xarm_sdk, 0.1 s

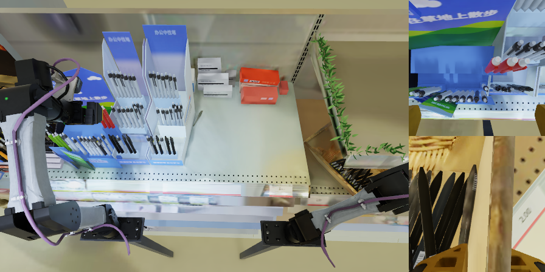R 175 -680 53, 37 -39 -84, -76 -65 -3, 15. L 274 360 422, 46 1 -89, 1 -100 0, 93. Camera -121 -28 1033, 48 3 -88, 3 -100 -2
right.set_servo_cartesian([174.5, -679.9, 52.5, -177.8, -32.6, -51.0])
right.set_gripper_position(138)
left.set_servo_cartesian([274.5, 359.6, 422.5, 180.0, -27.3, 0.9])
left.set_gripper_position(850)

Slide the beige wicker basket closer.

right.set_servo_cartesian([174.4, -681.1, 61.4, -164.7, -30.8, -61.0])
right.set_gripper_position(126)
